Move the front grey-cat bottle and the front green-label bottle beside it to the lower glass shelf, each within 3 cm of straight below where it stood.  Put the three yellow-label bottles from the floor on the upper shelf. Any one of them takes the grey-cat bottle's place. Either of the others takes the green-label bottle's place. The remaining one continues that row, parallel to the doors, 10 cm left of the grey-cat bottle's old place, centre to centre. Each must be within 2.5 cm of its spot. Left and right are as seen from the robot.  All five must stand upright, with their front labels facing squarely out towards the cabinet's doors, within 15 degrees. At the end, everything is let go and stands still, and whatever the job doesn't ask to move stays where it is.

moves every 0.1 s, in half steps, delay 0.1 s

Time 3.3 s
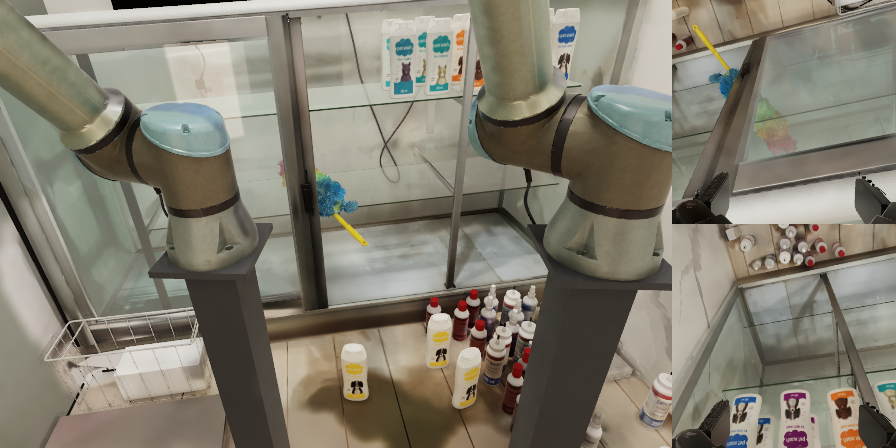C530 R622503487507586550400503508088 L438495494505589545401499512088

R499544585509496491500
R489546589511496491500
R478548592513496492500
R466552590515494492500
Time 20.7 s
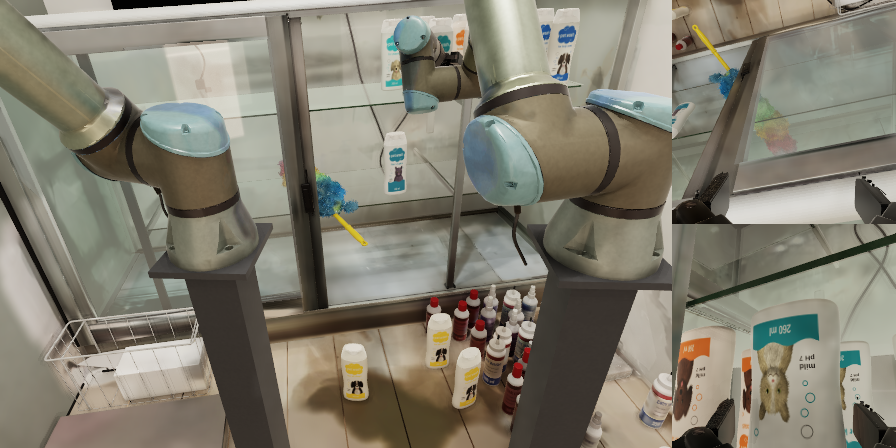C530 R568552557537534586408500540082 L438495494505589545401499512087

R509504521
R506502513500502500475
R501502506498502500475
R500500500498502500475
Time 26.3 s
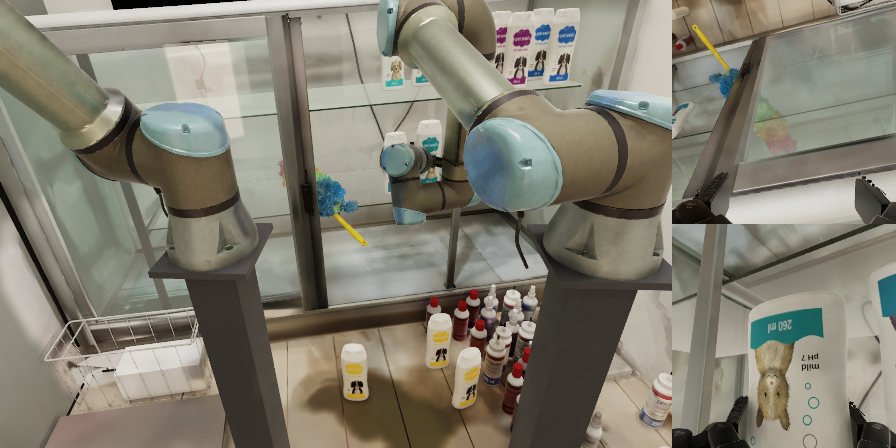C530 R564619545541534585410500543064 L438495494505589545401499512087

R534538547
R509510511
hold
hold
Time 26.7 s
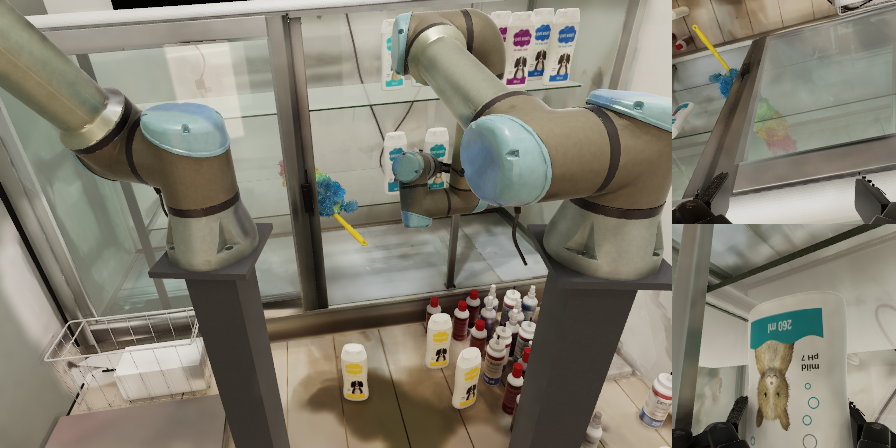C530 R570627555541534584410500544064 L438495494505589545401499512087

hold
R500508500
R500514500
R500514500
R500508500
R500502500500500500514
R500500500500500500511
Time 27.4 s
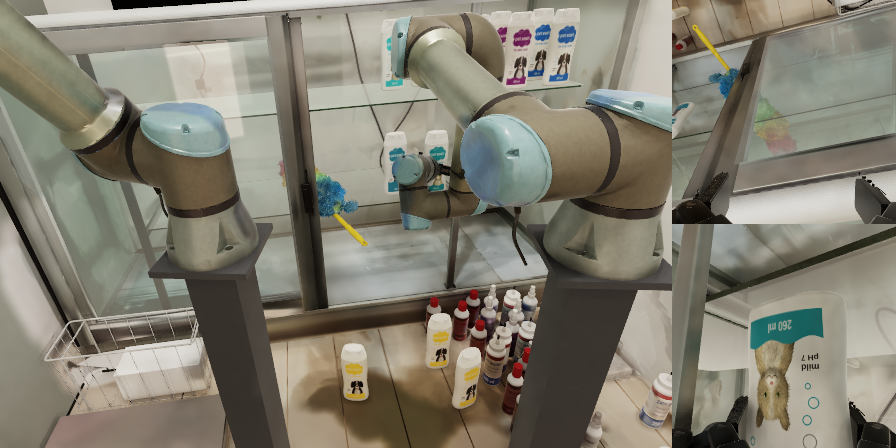C530 R570629555541534584410500544064 L438495494505589545401499512087

R500500500500500500511
hold
R494488485
R486478470
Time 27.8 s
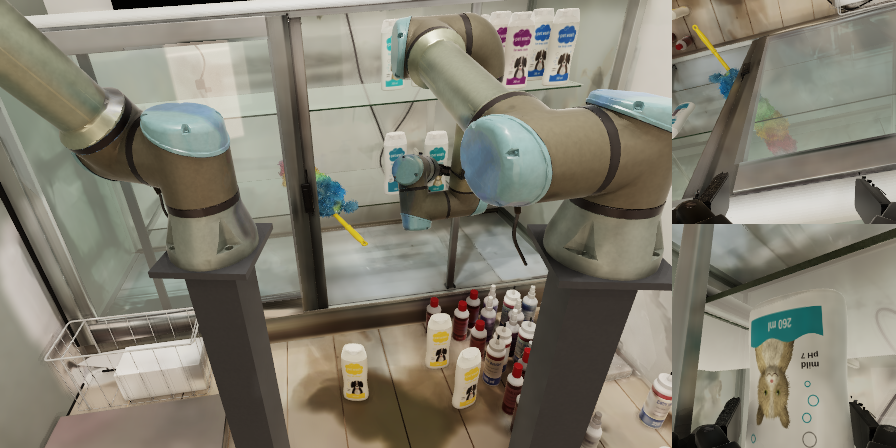C530 R570629555541534584410500544075 L438495494505589545401499512087

R476466455
R474462450
R473460446
R473460446
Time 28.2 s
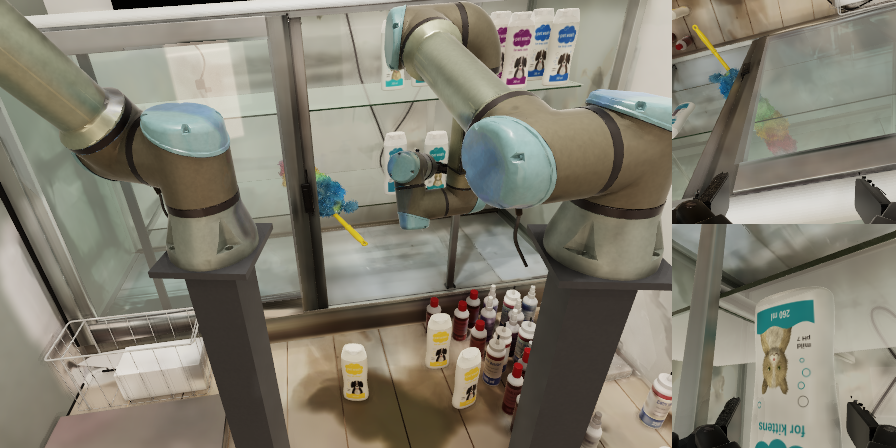C530 R566623547541534584410500544075 L438495494505589545401499512087

R476466455
R481470461
R491484479
R495492491
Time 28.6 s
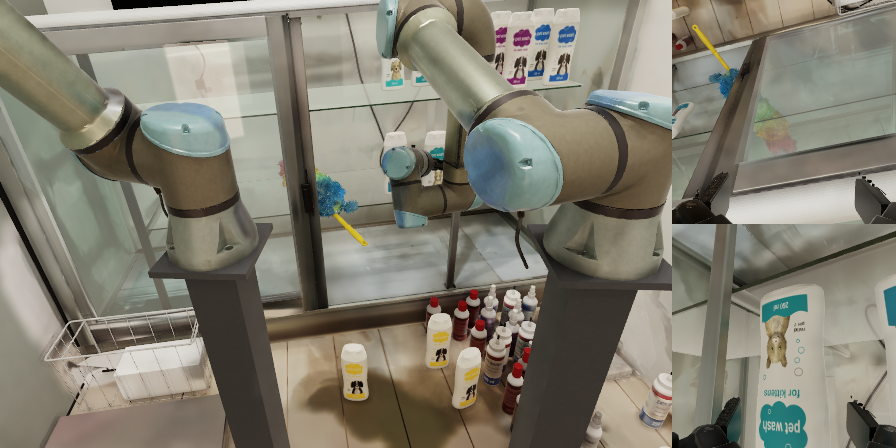C530 R562617539541534584410500544075 L438495494505589545401499512087

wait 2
R499510496498500502500
R496540481495502507500
R493586459488502515500
R493634433481504522500
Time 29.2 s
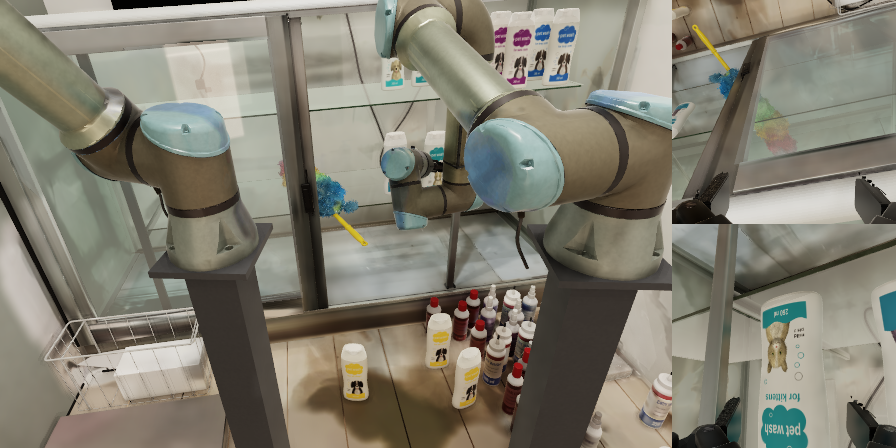C530 R561621536541537583411498545075 L438495494505589545401499512087

R494668406474508527500
R495690378470514530500
R499702351465518534500
R504702325463522534500
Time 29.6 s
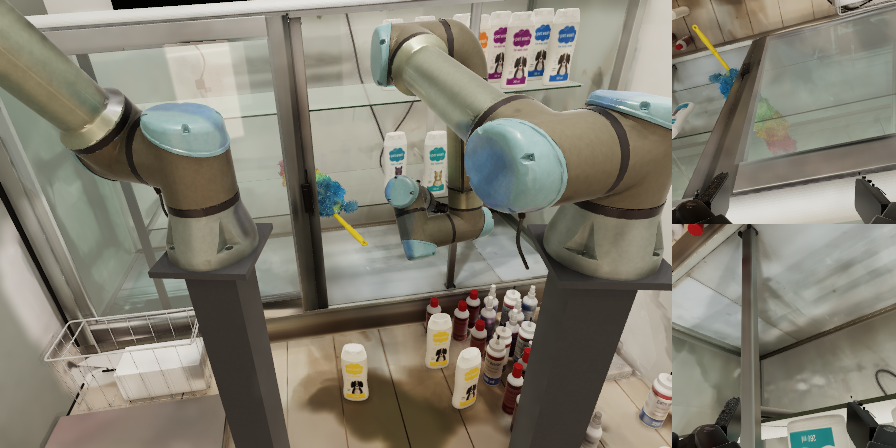C530 R561651519538556574414490551075 L438495494505589545401499512087

R511696304461528533500
R517680290460532529500
R521658285460536525500
R525632289463536519500
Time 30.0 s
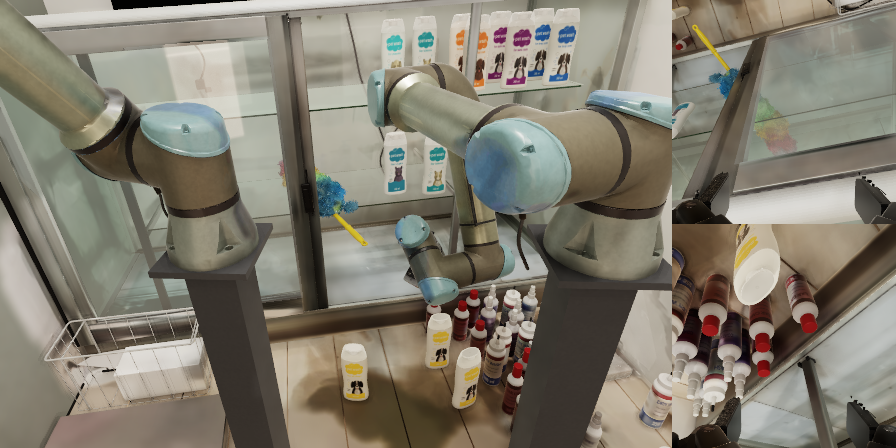C530 R563685484535579551428488568075 L438495494505589545401499512087

R525606306468534514500
R524580332475530509500
R519554369481524506500
R513532417488514502500
